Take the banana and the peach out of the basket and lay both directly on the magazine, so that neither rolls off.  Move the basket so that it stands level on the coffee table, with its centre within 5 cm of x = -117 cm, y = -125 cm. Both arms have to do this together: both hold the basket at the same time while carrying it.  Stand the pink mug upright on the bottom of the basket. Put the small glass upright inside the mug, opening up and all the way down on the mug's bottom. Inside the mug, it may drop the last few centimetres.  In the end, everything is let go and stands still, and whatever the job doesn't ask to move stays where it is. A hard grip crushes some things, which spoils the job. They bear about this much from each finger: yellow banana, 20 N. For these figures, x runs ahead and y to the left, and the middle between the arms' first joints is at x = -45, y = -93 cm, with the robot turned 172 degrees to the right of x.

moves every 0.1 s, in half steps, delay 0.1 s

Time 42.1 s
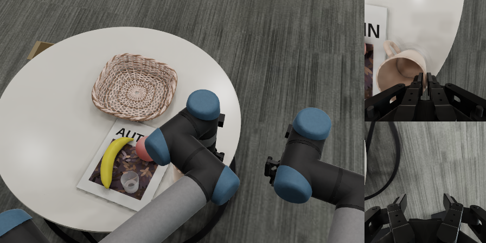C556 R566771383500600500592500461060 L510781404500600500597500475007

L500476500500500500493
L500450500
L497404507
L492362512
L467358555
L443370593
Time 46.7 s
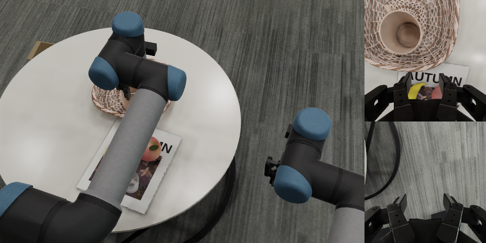C556 R566771383500600500592500461060 L465770449500600500597500475051

L476532286500500500514
L476534286500500500513
L477532294500500500512
L477532302500500500512
L481528336500500500508
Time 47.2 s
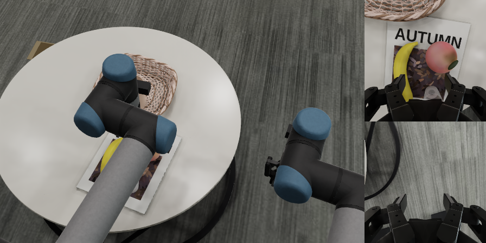C556 R566771383500600500592500461060 L461774418500600500597500475065

L484524366500500500507
L490518410
L494512446
L497508470
L501504485
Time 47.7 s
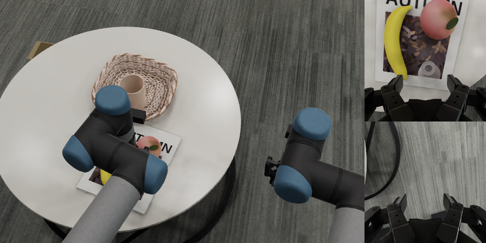C556 R566771383500600500592500461060 L459776402500600500597500475072

L500504492
L501502496
hold
hold
hold
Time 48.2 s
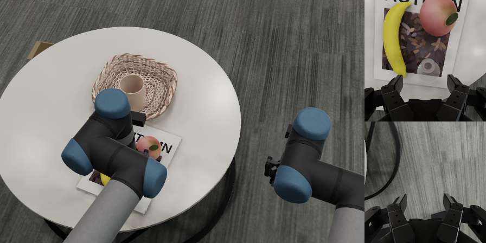C556 R566771383500600500592500461060 L459777401500600500597500475072

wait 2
L503522497
L509542494
L510564491
L512576489
L508574492
L505568495
L503550497
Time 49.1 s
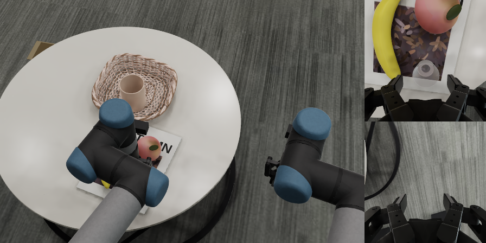C556 R566771383500600500592500461060 L461786400500600500597500475072

L502532498
L502520500
L500512500
L500508500
L500506500
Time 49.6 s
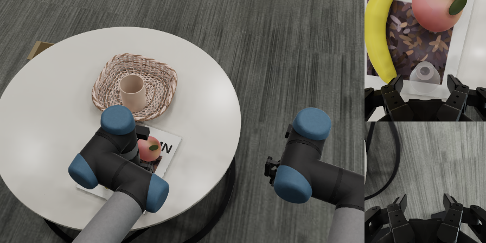C556 R566771383500600500592500461060 L461790400500600501597500475072

L500504500
hold
hold
hold
hold
L500498500500500500460
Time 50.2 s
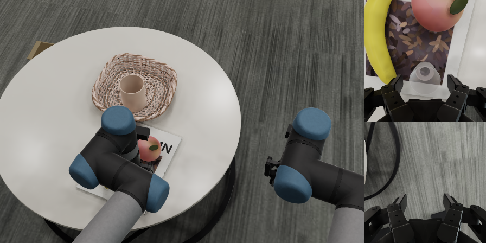C556 R566771383500600500592500461060 L461791400500600500597500475072

L500498500500500500460
L500498500500500500460
L500498500500500500460
L500498502500500500460
L500498502500500500460
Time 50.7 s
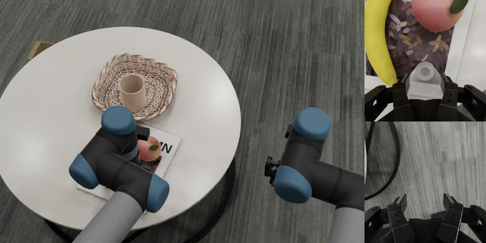C556 R566771383500600500592500461060 L461791399500600500597500475049

L500498502500500500460
L500474502500500500460
L500450500
L500404502
L499366504
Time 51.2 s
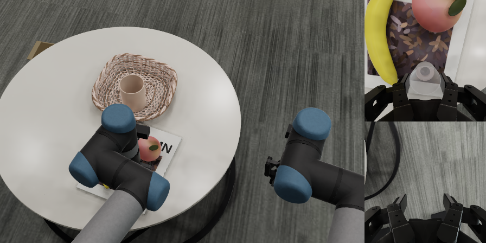C556 R566771383500600500592500461060 L461787400500600500597500475049

L498354544
L496354583
L495384630
L493414666
L492446689
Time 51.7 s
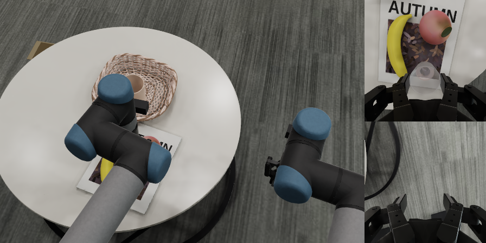C556 R566771383500600500592500461060 L461767411500600500597500475049

L491468701
L490484707
L491492711
L491496711
L491498713
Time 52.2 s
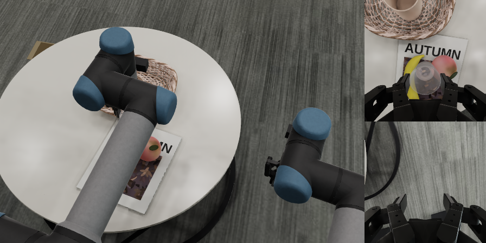C556 R566771383500600500592500461060 L461763441500600500597500475049

L490500706
L490500697
L490502662
L491504629
L493506584
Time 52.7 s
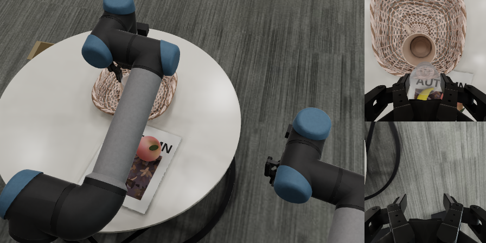C556 R566771383500600500592500461060 L460762470500600500597500475049

L495506550
L496504526
L497504513
L497502507
L497502505
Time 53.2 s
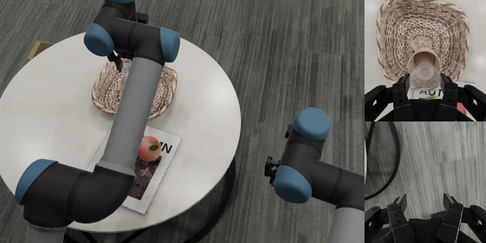C556 R566771383500600500592500461060 L459762476500600500597500475049

L498502502
hold
hold
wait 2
L500528500
L500554502
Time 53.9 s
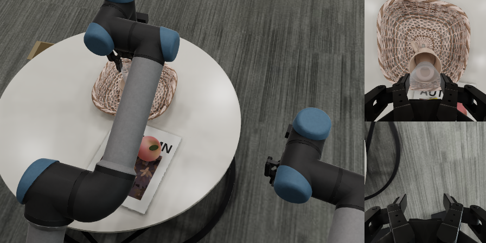C556 R566771383500600500592500461060 L459763477500600500597500475049

L500566500
L500572500
L500562498
L499552496
L499534496
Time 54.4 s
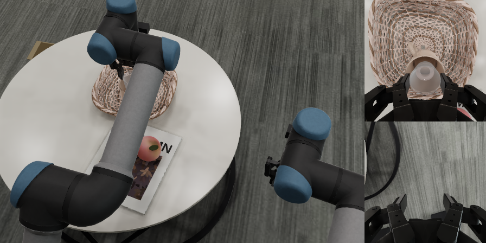C556 R566771383500600500592500461060 L459774477500600499597500475049

L499518496
L499504496502500498514
L500494498502500498514
L500492498502500500514
L500492498502500500514
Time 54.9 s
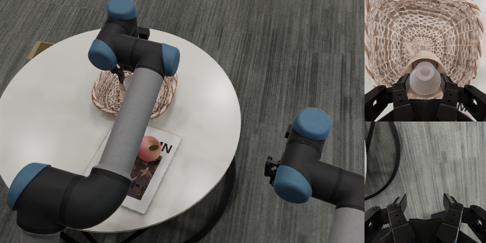C556 R566771383500600500592500461060 L459777477500600499597500475053

L500492498502500500509
L500492498
L500492498
L500494498
L500496498
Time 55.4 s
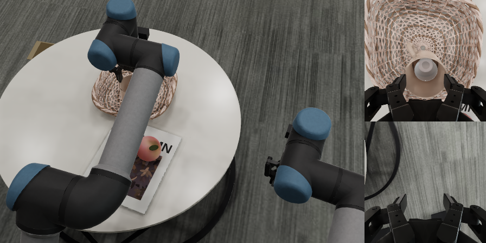C556 R566771383500600500592500461060 L459776477500600500597500475062

hold
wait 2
L500476498
L499450494
L484414465498500500510
L469392437498500500510
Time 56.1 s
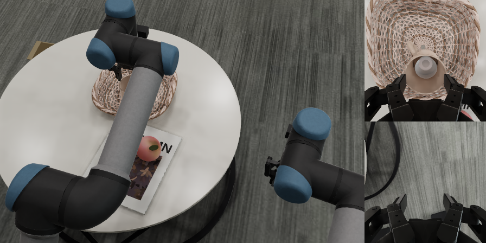C556 R566771383500600500592500461060 L459771476500600501597500475062

L452384398498500500516
L437378369500500500515
L430384354500500500511
L426392349500500500511
L437412369500500500507
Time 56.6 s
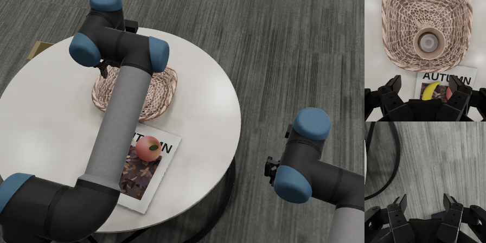C556 R566771383500600500592500461060 L451754459500600500597500475078

L448430391500500500507
L465454426
L477472454
L488486476
L493494487
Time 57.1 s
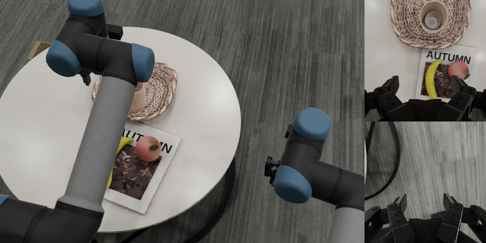C556 R566771383500600500592500461060 L445745446500600501597500475085

L497500495
hold
L501504504
L503504505
L503504505
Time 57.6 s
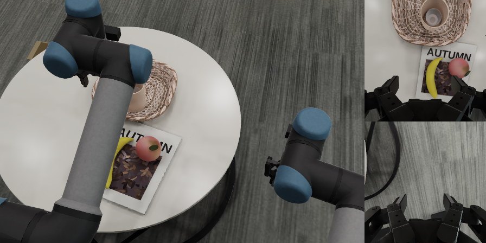C556 R566771383500600500592500461060 L444745445500600500597500475085

L503502505
L503502505
L503502503
hold
hold
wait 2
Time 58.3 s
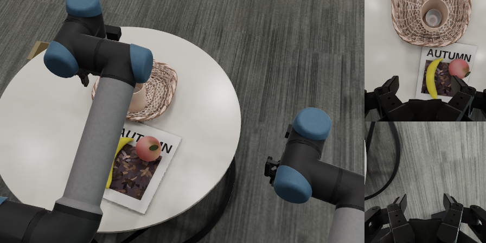C556 R566771383500600500592500461060 L444745446500600500597500475085

hold
hold
hold
hold
hold
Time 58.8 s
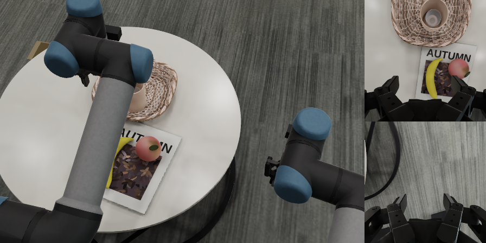C556 R566771383500600500592500461060 L444745446500600500597500475085

hold
hold
hold
hold
hold
